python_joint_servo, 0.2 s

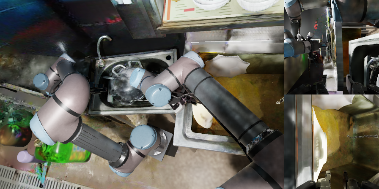R joints 151 -68 77 -65 -117 -128, 233 134 259, 15 -66 -73, 24 -70 68, 26. L joints 162 -66 95 -35 -130 89, 138 604 256, 39 -92 -7, 0 8 -100, 40. Camera -1 3 1137, 18 39 -90, 42 -86 -29
right.servo_j([2.631, -1.184, 1.337, -1.127, -2.050, -2.227])
right.gripper.move(0.026)
left.servo_j([2.828, -1.152, 1.656, -0.610, -2.273, 1.546])
left.gripper.move(0.040)

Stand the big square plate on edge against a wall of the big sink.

right.servo_j([2.635, -1.199, 1.355, -1.130, -2.044, -2.223])
